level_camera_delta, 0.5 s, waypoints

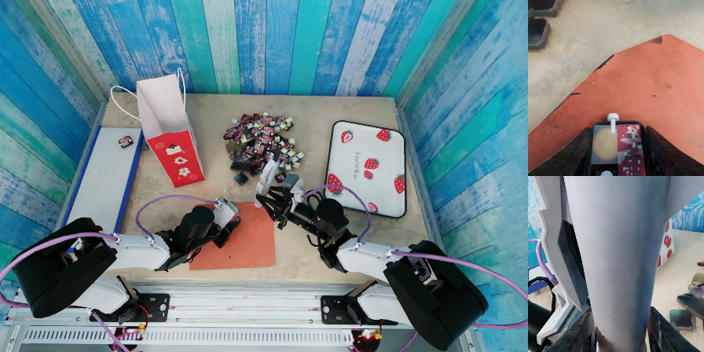R 10 665 307, -85 3 53, 52 22 82, 32. L -81 819 291, 58 60 55, 69 1 -73, 37. Camera 839, 1 88 47, 100 -2 0

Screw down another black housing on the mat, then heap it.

R533495465493495495468 L520429557502486499498
